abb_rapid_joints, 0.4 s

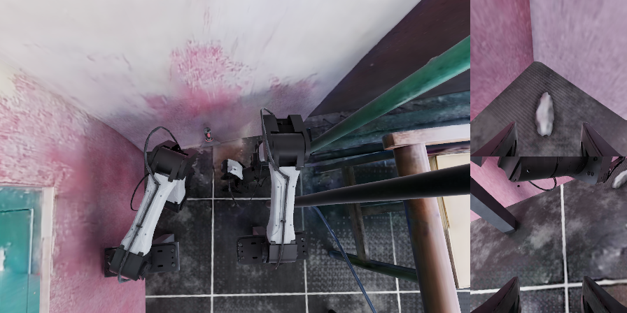R joints -3 154 55 -17 -57 -92, 209 -60 193, -20 85 -49, 90 -3 -43, 45. L joints -25 177 47 71 -46 -50, 297 187 104, 63 50 -59, 62 -78 -1, 46. Camera 160 -66 1132, 16 -5 -99, -8 -100 3
T_ROB_R: MoveAbsJ [-3.0,154.4,54.6,-16.8,-57.1,-91.6], vmax, fine, tool0;
T_ROB_R: g_MoveTo 44.8;
T_ROB_L: MoveAbsJ [-24.9,176.6,46.8,70.6,-46.0,-49.5], vmax, fine, tool0;
T_ROB_L: g_MoveTo 46.1;

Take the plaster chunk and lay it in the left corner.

T_ROB_R: g_MoveTo 44.9;
T_ROB_L: MoveAbsJ [-25.6,175.1,45.8,68.3,-48.0,-52.1], vmax, fine, tool0;
T_ROB_L: g_MoveTo 47.5;
